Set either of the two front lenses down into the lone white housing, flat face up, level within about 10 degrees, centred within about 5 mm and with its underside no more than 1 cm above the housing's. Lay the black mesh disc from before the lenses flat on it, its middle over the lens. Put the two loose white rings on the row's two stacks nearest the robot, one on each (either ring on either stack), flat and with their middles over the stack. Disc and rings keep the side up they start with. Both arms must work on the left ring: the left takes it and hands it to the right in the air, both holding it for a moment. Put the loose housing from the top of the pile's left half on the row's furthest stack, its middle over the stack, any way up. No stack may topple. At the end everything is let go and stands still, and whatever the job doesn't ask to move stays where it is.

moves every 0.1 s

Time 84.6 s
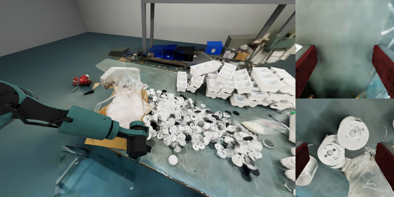C547 R678624271500600499593500537056e680528202 L492655287500600501467501406046e439535274 E500546

L498498501502500500500e498498501
L497495503505499501500e498495500
L497491507508498501500e498494499
L499489509510497501500e498493499
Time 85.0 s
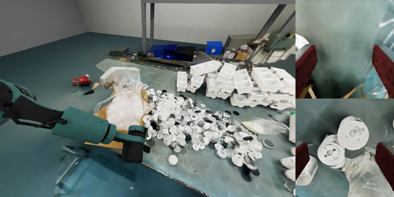C547 R678624271500600499593500537056e680528202 L491654288498600509470508405046e438534273 E500546

L503486509511497499500e498492499
L506485508512498498500e497491499
L508483507512499496500e497491499
L511482505511499494500e496491499
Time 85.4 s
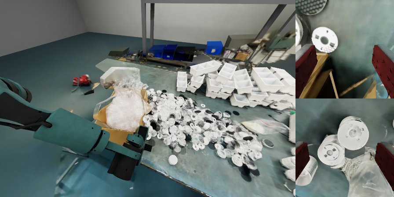C547 R678624271500600499593500537056e680528202 L494647290501597526474525407046e437530273 E500546

L512483504510499494500e497492499
L512485502508500494500e498493498
L510488500505500495500e498495499
L506492500503500497500e499497500
